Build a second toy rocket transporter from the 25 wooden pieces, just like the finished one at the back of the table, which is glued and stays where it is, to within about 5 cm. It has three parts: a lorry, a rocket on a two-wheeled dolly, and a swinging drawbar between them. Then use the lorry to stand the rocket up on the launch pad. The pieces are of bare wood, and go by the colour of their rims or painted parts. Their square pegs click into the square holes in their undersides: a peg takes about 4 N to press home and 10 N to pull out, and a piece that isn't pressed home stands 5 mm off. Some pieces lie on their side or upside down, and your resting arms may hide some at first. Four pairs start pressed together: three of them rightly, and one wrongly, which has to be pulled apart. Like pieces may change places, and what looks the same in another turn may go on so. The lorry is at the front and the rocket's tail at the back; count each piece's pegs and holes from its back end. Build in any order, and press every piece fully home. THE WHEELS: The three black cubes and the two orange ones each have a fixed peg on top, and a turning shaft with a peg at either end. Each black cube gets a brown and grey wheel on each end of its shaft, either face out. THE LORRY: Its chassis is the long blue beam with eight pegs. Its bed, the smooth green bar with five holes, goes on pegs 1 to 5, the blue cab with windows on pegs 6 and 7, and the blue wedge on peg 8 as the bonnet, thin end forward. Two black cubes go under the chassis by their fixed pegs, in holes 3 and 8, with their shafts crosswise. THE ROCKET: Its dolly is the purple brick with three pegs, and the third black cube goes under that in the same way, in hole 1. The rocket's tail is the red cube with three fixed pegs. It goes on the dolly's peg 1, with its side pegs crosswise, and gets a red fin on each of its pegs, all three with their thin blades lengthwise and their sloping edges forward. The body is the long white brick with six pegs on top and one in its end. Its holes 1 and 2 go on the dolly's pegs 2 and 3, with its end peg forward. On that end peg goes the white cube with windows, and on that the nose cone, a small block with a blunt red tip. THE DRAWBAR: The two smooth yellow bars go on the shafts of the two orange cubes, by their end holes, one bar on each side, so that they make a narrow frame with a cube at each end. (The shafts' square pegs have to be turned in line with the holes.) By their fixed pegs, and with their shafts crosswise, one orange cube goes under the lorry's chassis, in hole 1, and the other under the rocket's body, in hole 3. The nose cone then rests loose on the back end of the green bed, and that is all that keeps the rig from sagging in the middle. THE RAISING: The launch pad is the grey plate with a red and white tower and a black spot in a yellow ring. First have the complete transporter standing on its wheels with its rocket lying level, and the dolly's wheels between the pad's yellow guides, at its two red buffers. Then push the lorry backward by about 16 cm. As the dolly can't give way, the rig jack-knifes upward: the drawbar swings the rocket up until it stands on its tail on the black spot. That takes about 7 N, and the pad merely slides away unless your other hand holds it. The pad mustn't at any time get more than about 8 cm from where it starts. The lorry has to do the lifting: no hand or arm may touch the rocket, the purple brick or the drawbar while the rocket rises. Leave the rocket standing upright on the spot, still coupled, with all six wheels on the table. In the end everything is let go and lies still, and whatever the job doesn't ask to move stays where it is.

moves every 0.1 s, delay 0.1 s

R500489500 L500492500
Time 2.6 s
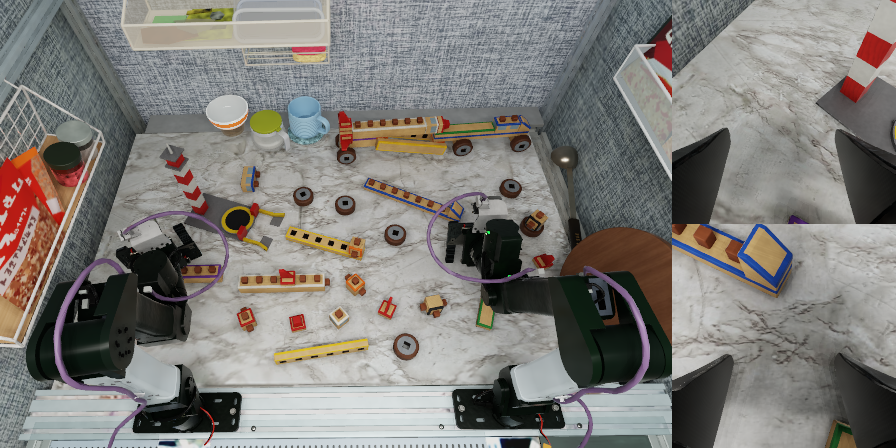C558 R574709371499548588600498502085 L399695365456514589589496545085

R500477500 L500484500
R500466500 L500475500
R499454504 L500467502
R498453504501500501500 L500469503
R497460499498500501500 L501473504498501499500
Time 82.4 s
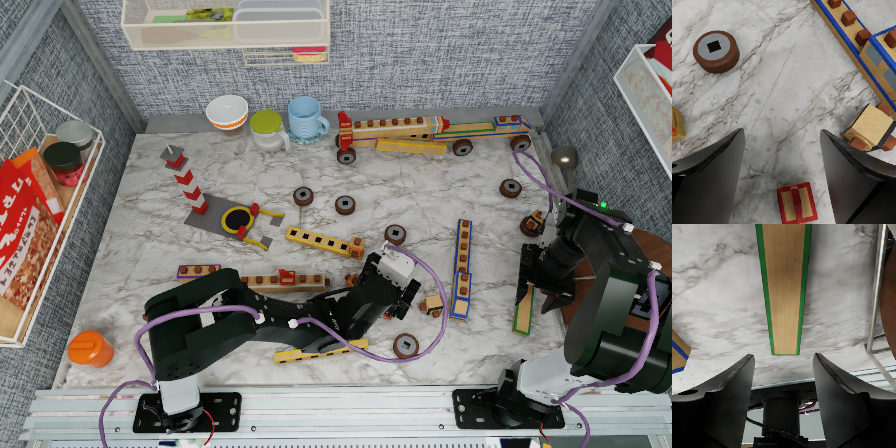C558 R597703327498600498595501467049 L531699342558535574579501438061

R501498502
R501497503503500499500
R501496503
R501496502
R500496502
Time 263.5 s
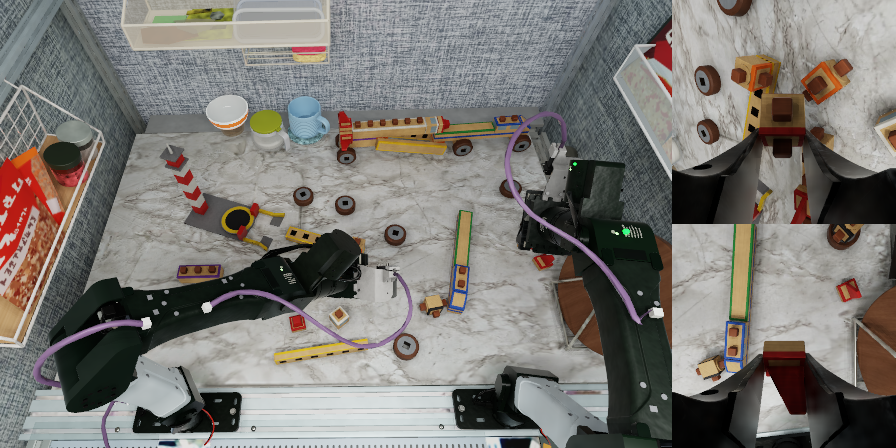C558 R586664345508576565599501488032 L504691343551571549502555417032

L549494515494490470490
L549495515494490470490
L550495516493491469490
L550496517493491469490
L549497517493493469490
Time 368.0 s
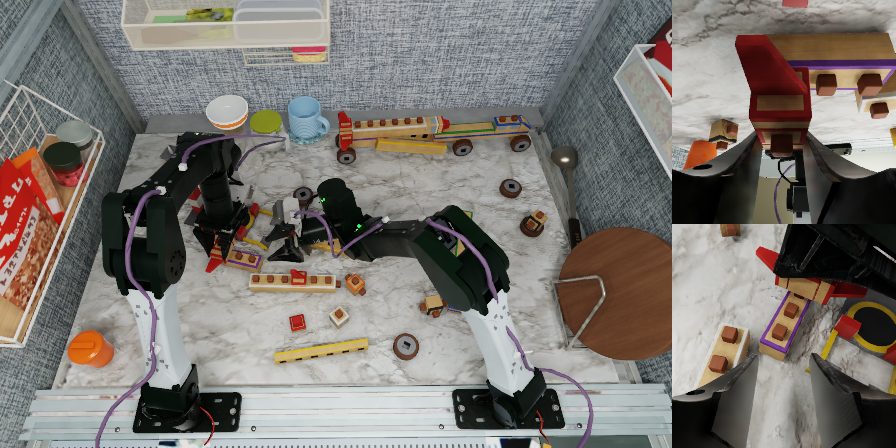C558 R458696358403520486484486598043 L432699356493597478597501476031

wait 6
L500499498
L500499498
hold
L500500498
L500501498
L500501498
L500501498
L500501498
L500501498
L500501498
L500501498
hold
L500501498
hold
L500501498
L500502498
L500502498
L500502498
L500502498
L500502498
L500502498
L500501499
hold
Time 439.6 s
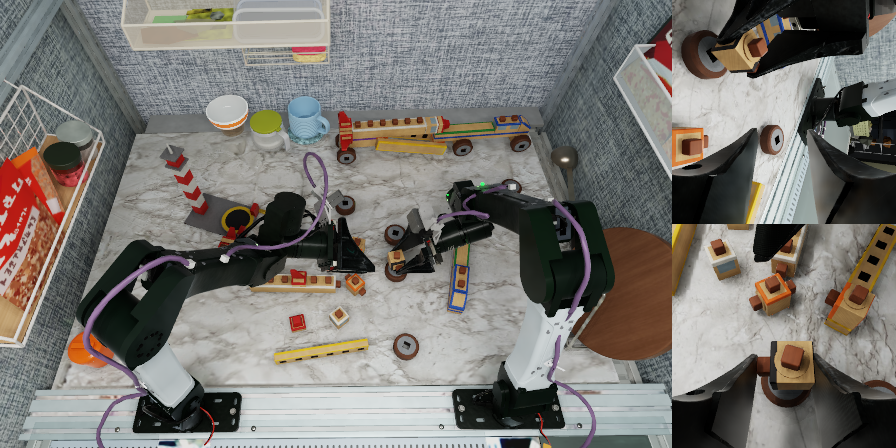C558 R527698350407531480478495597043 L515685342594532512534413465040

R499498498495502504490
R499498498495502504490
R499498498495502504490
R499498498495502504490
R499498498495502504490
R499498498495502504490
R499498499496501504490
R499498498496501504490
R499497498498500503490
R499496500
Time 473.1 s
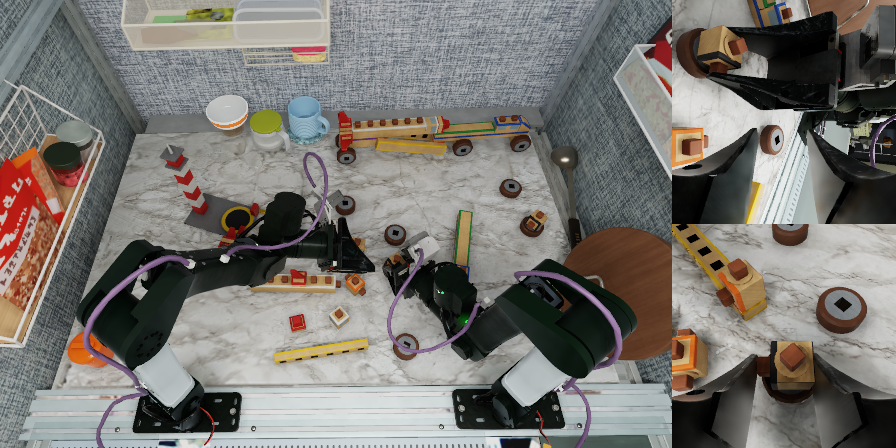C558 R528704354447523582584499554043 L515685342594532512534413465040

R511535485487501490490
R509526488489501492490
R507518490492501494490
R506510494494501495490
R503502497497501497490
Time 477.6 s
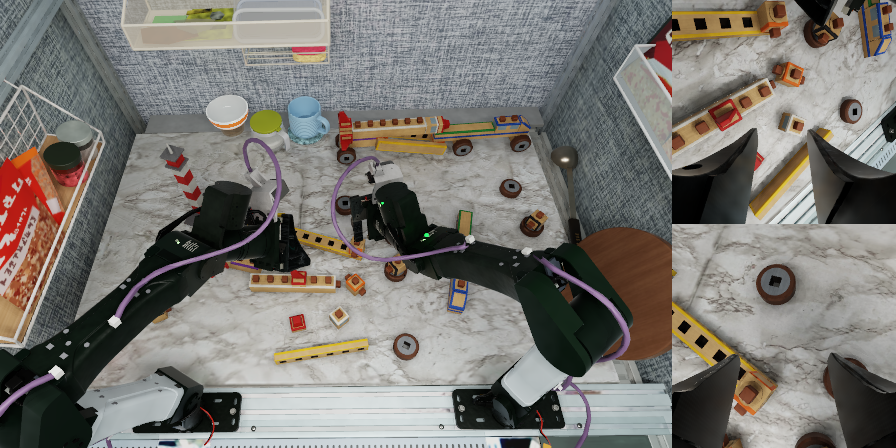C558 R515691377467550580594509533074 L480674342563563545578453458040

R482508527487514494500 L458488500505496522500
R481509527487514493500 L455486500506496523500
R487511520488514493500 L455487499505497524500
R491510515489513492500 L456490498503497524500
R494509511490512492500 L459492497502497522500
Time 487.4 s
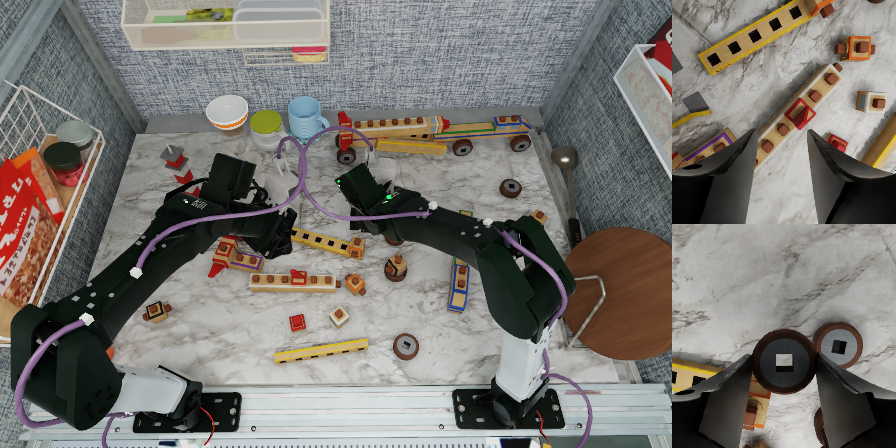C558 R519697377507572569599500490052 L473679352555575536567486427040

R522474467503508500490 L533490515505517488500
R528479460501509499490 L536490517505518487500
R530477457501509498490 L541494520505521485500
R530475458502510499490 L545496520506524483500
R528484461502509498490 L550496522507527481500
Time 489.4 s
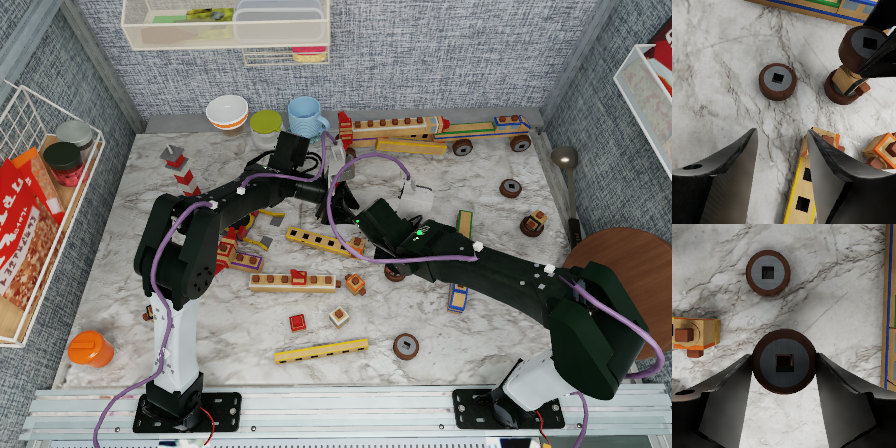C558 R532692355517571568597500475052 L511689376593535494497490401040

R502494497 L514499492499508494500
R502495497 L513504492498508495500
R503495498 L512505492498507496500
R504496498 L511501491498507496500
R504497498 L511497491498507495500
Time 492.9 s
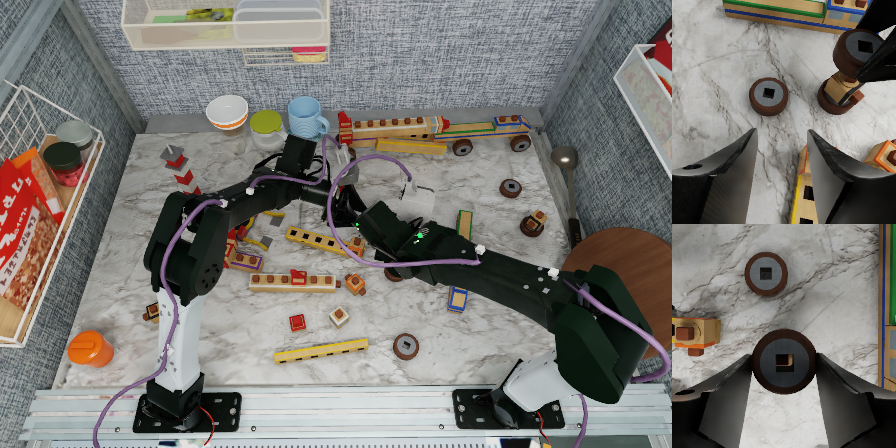C558 R532690354519569570597500474052 L515689374595530487489491401040

R497507499500500499490
R498508500
R498509501
R497508501
R496506502
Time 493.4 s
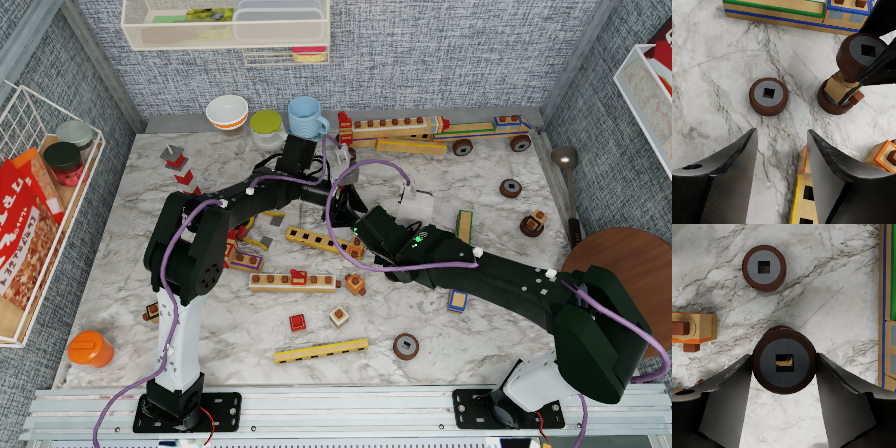C558 R532692353519569570597499474052 L515689374595530487489491401040

R495505503
R496504504
R496505504
R496505504
R496505504
R496505503
R496505503
R497504503
R497502503
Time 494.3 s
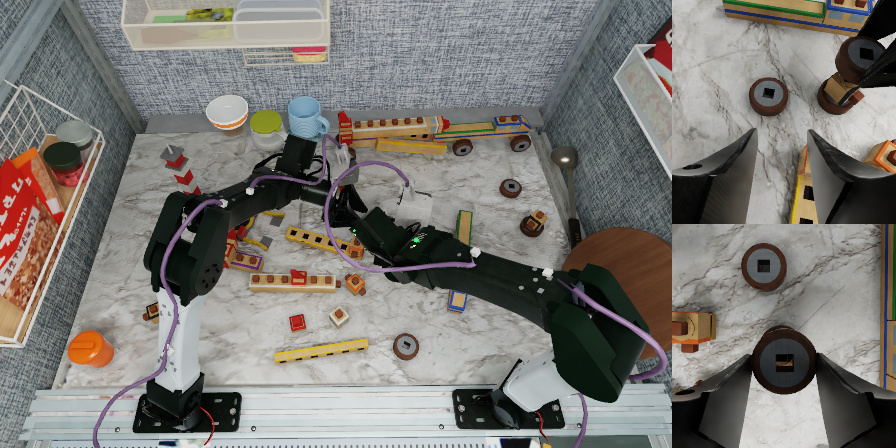C558 R532692353519569569597499474052 L515689374595530487489491401040

R497502502
R497502502
R497502502
R497502502
R497502502
R497502502
R498501502
R499499501
R499499501
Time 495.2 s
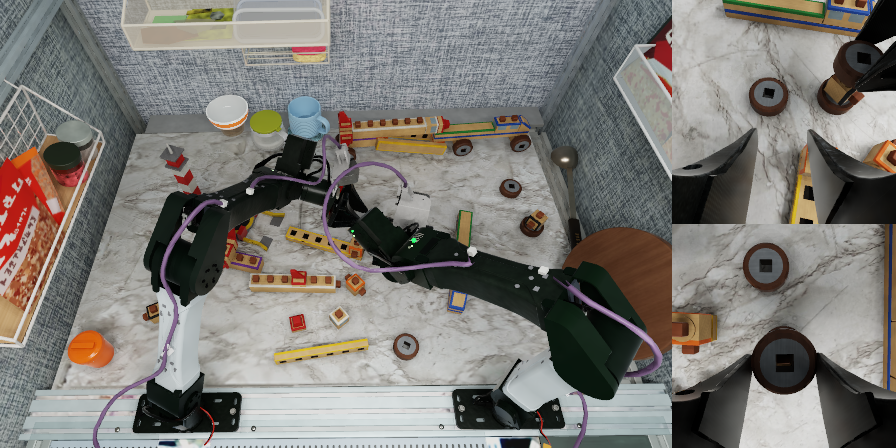C558 R531693354519569570597499474052 L515689374595530487489491401040

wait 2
R500504500499500499490
R501509500498500497490
R501511499498500497490
R501509499498500497490
R501508497498500498490
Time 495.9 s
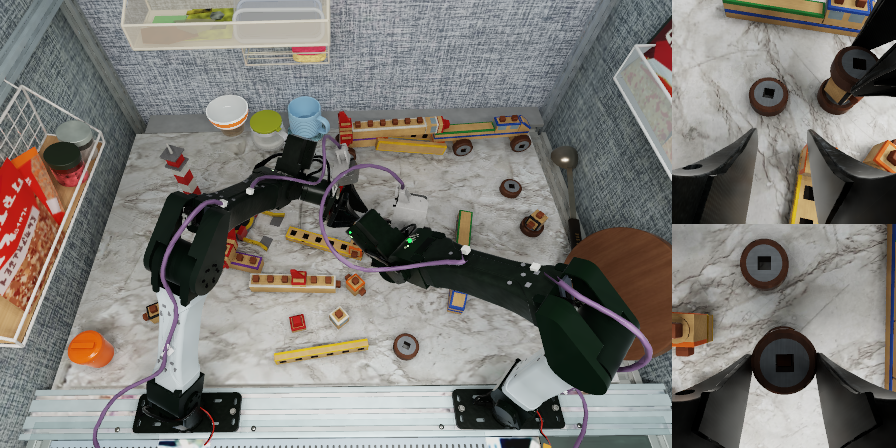C558 R531695354521569569597497474052 L515689374595530487489491401040

R503512494496499498490
R503515492494499498490
R504518490493499498490
R505521488492499498490
R505524485491498498490
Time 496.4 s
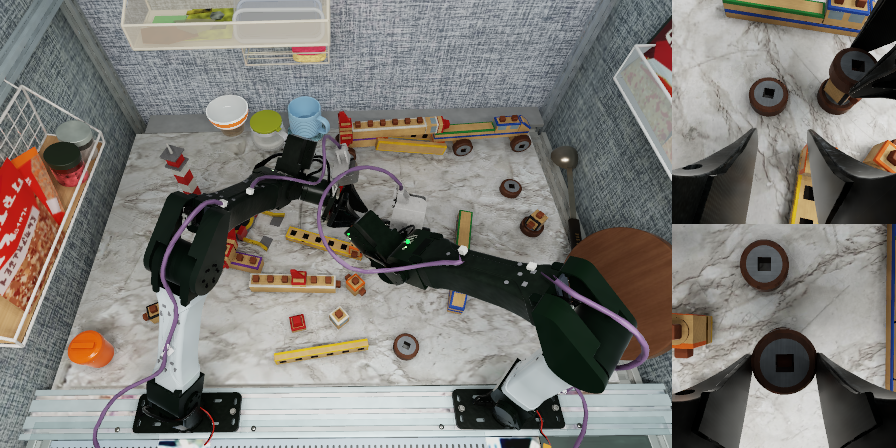C558 R531696354522569569596496474052 L515689374595530487489491401040

R506525484490498498490
R506528482488497498490
R506532479486497498490
R507535477485497497490
R507535477485497497490
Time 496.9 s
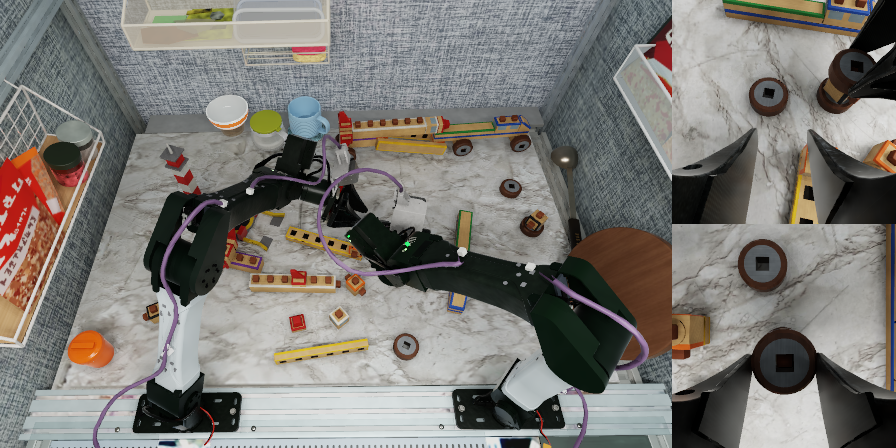C558 R532697354522568570596496474052 L515689374595530487489491401040

R507535478485497497490
R507535478485497497490
R507535478484497497490
R506528482487498498490
R504521486490498499490
R503514490493499500490
R501507494495499502490
R500501498497500503490
R498494502500500504490
R498494501500500504490
R497495501500500504490
R497495501500500504490
R498495501500500504490
R498495501500500504490
R498495501500500503490
R498495501500500503490
R498495501500500503490
R498495501500500504490
R498495501500500504490
R498495501500500503490
R497495501500500503490
R498495501500500503490
R498495501500500503519
R498495501500500503519
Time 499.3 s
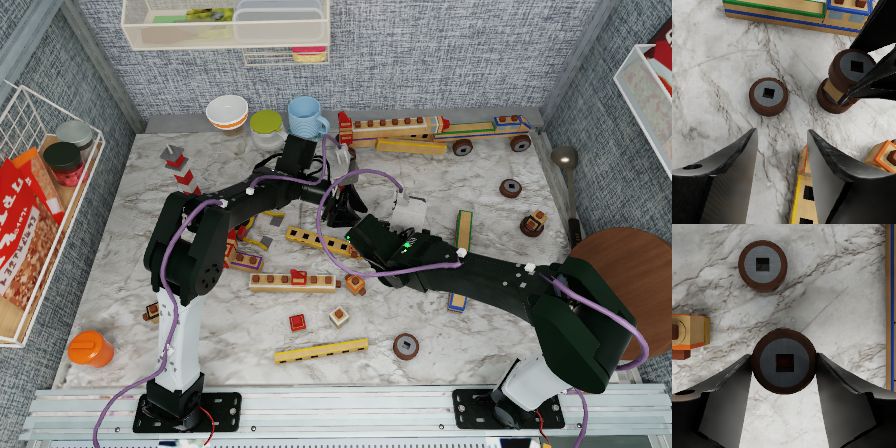C558 R532697354522567570596496474052 L515689374595530487489491401040

R498495501500500503518
R498495501500500503500
R498495501500500503500
R498495501500500503500
R498495501500500503500
R498484496
R497472491500500501500
R509470500499502501500
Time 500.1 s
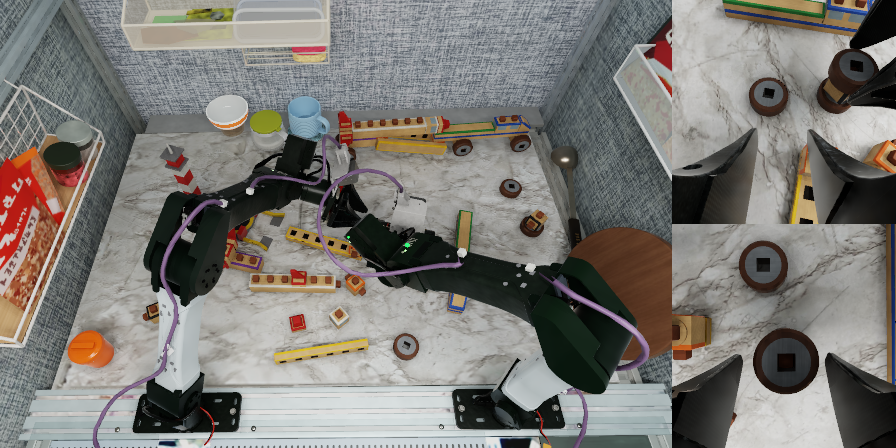C558 R532696354522568570596496473070 L515689374595530487489491401040

R522472510499505501500
R530482514498506500500
R538493518496507499500
R536498520496506499500
R535500523497505500500
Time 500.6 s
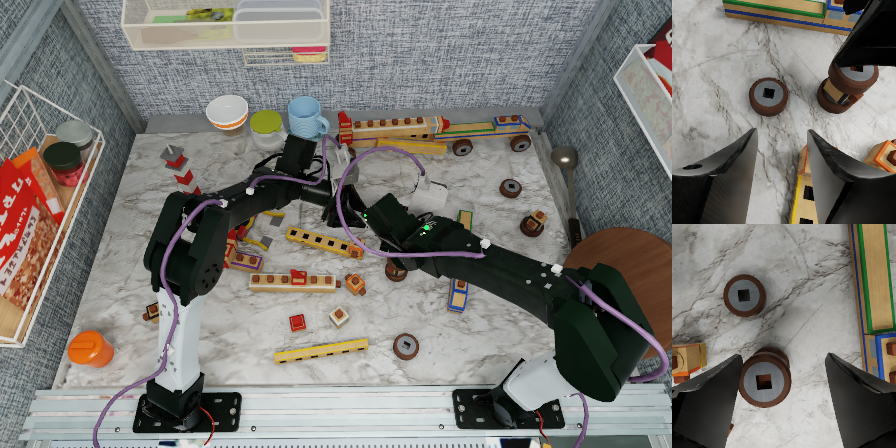C558 R542690359528568568593498463070 L515689374595530487489491401040

R523499518
R521500520499501501500
R522502522498501501500
R529504526498503501500
R523505522498503500500
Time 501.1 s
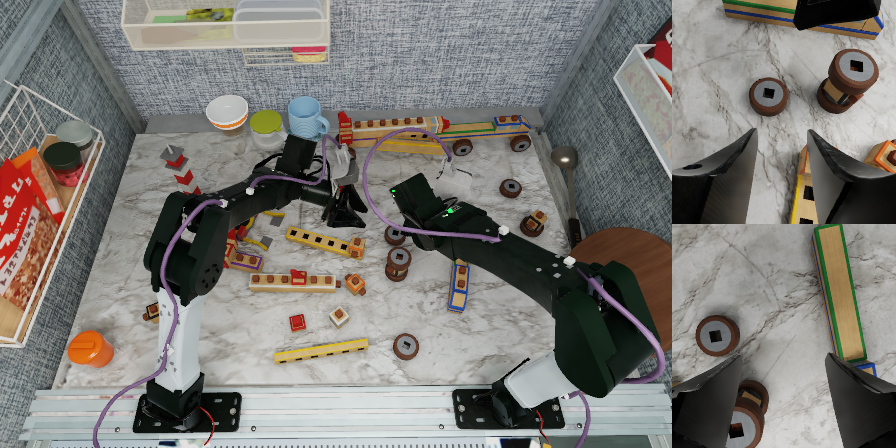C558 R552689366533569565590499455070 L515689374595530487489491401040

R521505523498502500500
R521504526499502501500
R527502532500503502500
R523500527500503502500
R521501527500502501500
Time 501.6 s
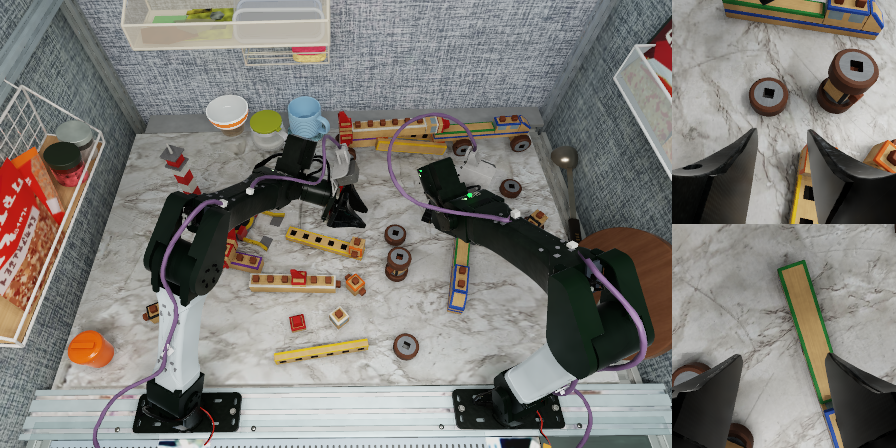C558 R567692374540570559584498445070 L515689374595530487489491401040

R521501529500501501500
R527502533500503501500
R523502527
R523502527501502501500
R523502528501502501500
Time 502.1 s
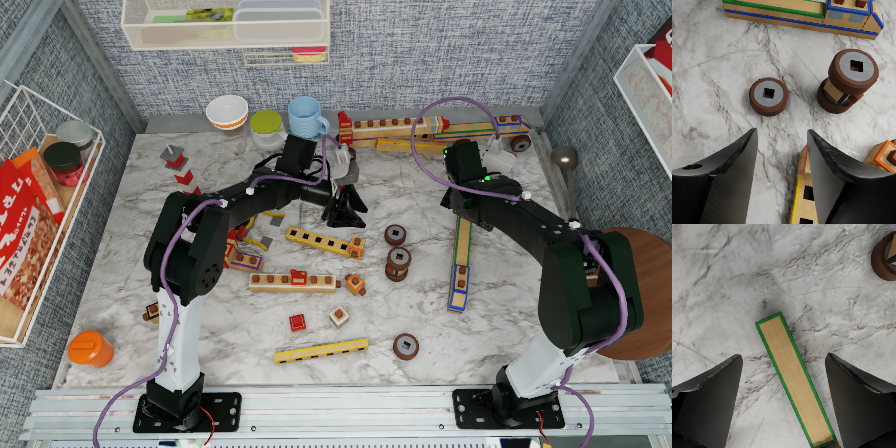C558 R577694382544571555579498439070 L515689374595530487489491401040

R529502534501503502500
R524501528501503501500
R525502527501503501500
R524502527501502501500
R530502534501503501500
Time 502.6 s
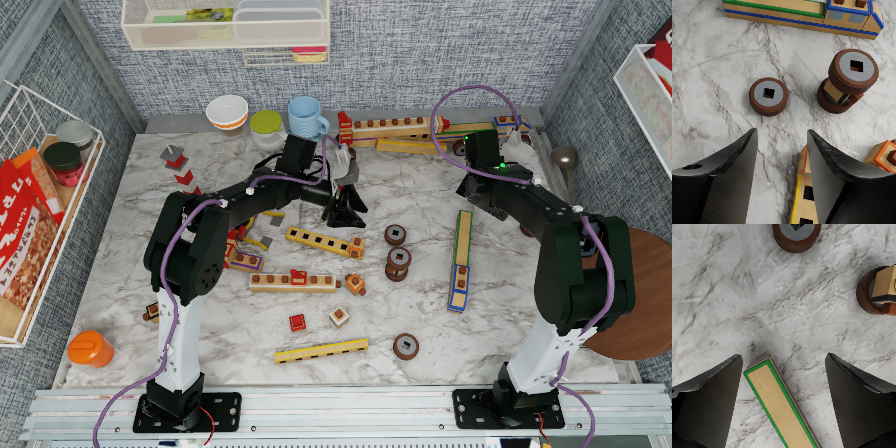C558 R586695389547571552575499434070 L515689374595530487489491401040

R525502527
R527503526501503501500
R525503526500502501500
R527503530501503501500
R522503522
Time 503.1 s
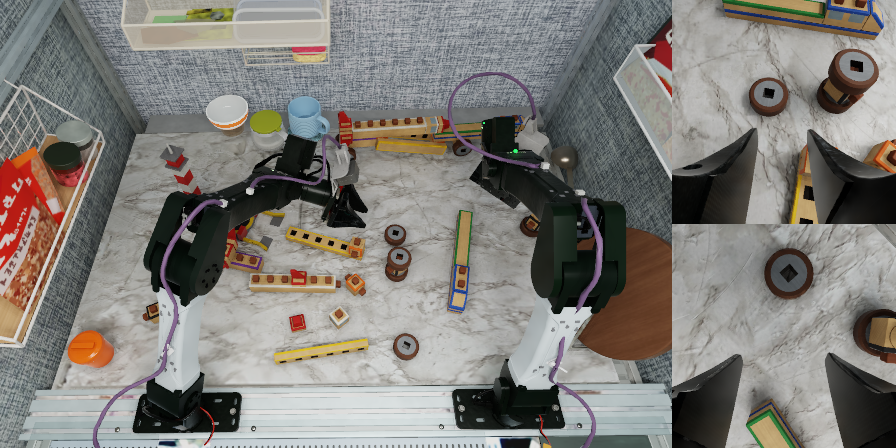C558 R596696399551570550570501428070 L515689374595530487489491401040

R520506515499502500500
R515504514
R515503517499500500500
R516504514
R513505509498500500500
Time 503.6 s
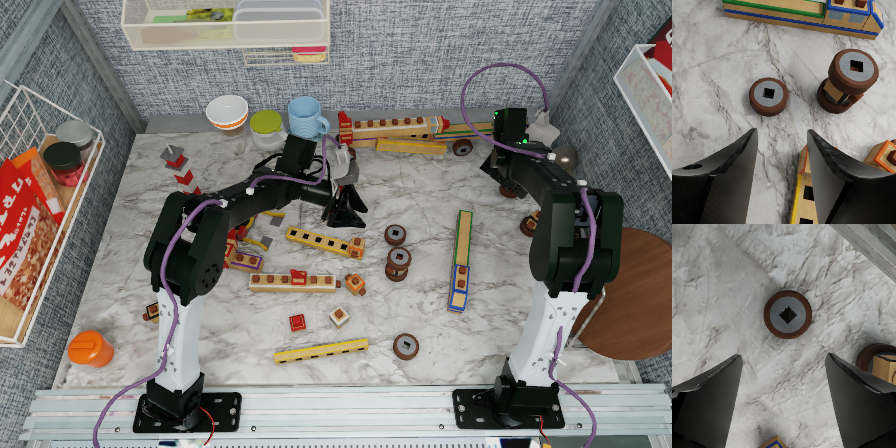C558 R603697405553569549566502425070 L515689374595530487489491401040

R509508506
R505509505497499501500
R504511506498498501500
R505511506
R506511505
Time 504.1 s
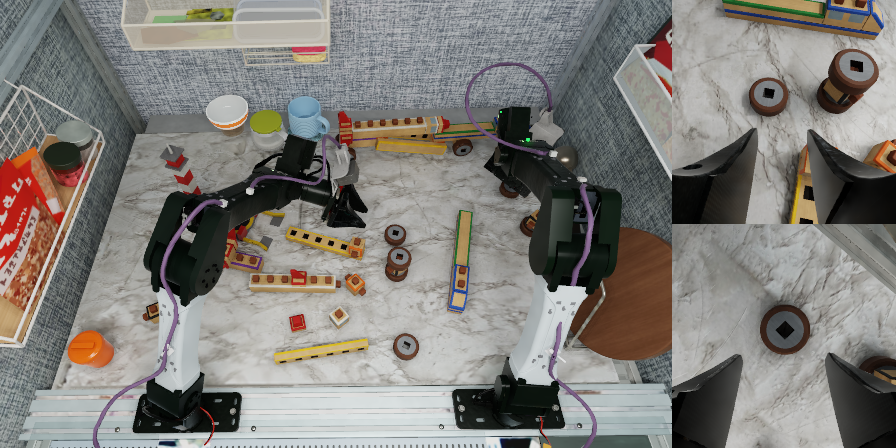C558 R606699407554570547565501424070 L515689374595530487489491401040

R505510506
R504508506
R503506506
R502505505
R502505505
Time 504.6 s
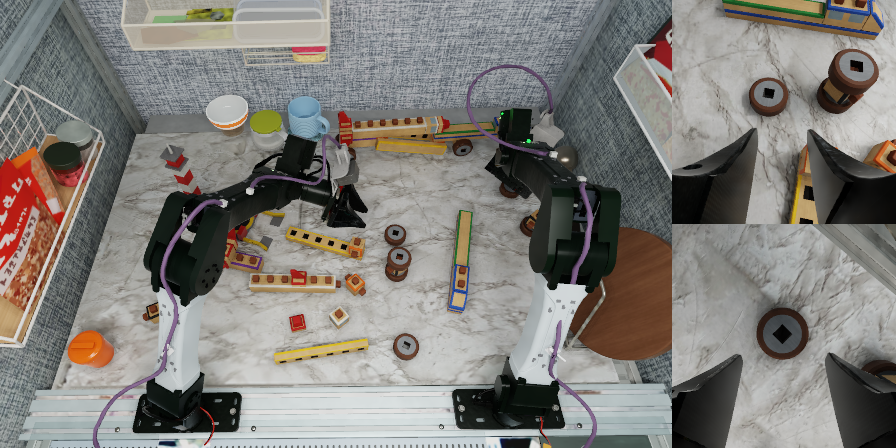C558 R607701407554570547565501424070 L515689374595530487489491401040

R502505505
R502505505
R502505505
R502505505
R502504504
R501500504
R500496504
R500495504
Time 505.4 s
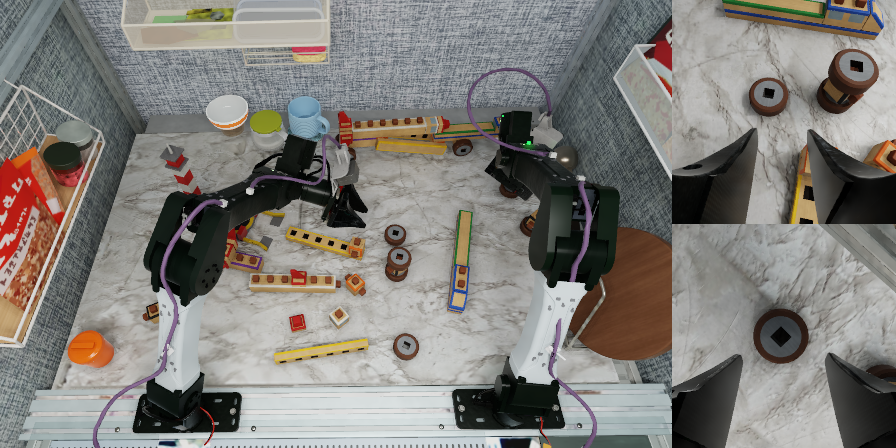C558 R608703407553571546566500425070 L515689374595530487489491401040

R500495504
R500495503
R500495503
R500495503
R500495503
R500495503
R502503505501501499500
R504509506
R505513505
R506515502500502499500
R506512502
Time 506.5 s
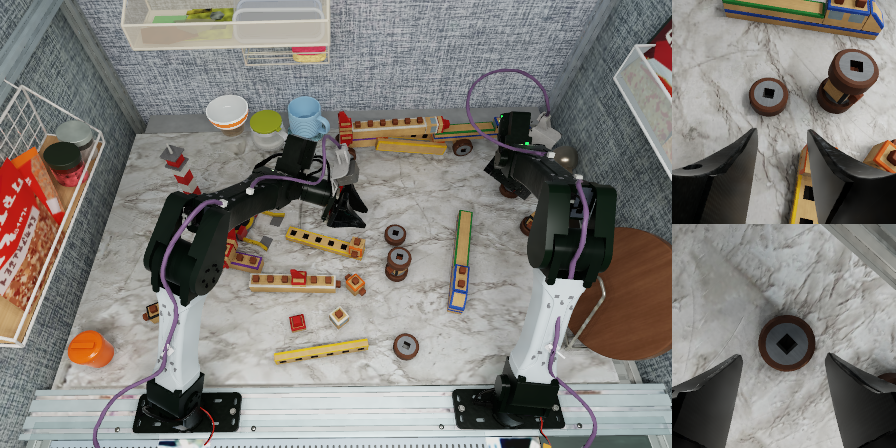C558 R608705409553571547566501425070 L515689374595530487489491401040

R505510501
R505511501
R504512500
R504513499
R504514498
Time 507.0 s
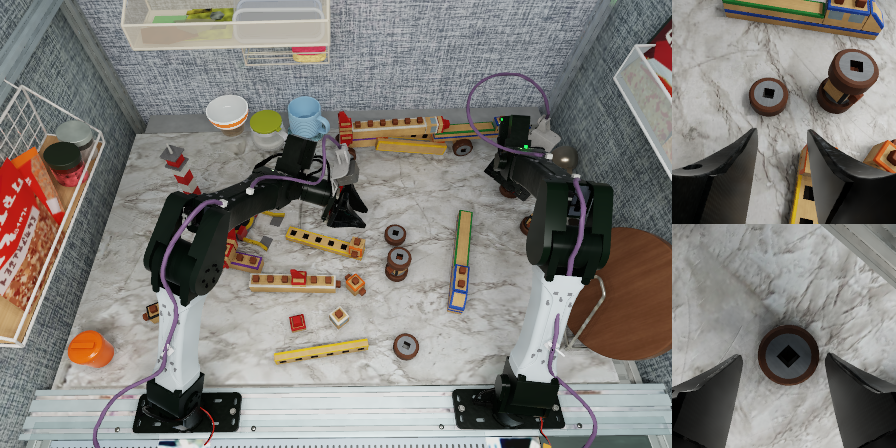C558 R609708411553570548565502424070 L515689374595530487489491401040

R503511497
R503509496
R502507495
R501507495
R501507494
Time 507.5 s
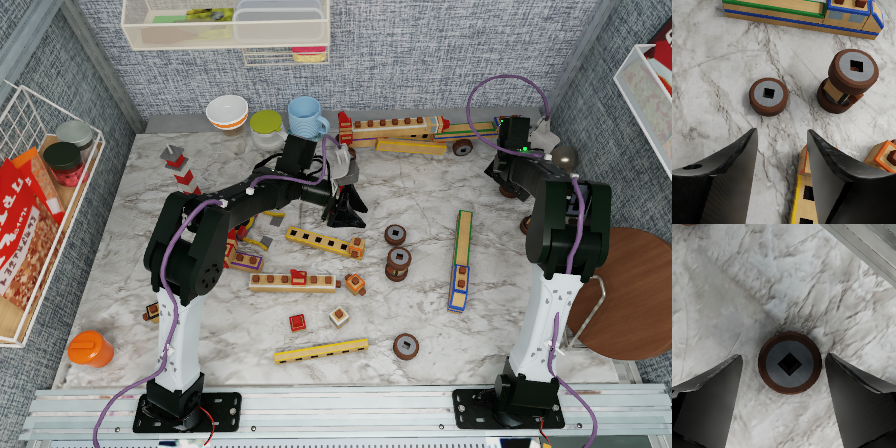C558 R610709412554569548565502424070 L515689374595530487489491401040

R501507494
R501507494
R501507494
R501507494
R501507494
R501507494
R501507494
R501507494
R501504496
R501502498
hold
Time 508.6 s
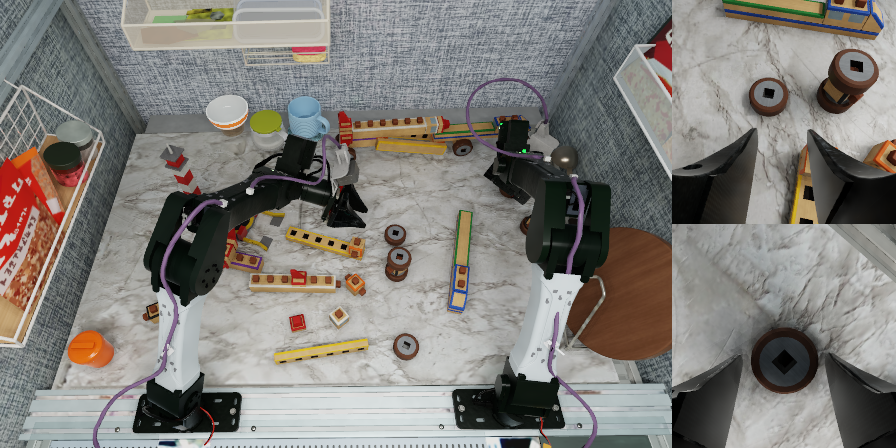C558 R610711410553570547565501424070 L515689374595530487489491401040

hold
R501500500499501500460
R501499500500501500460
R501499500500501500460
R501499500500501500460
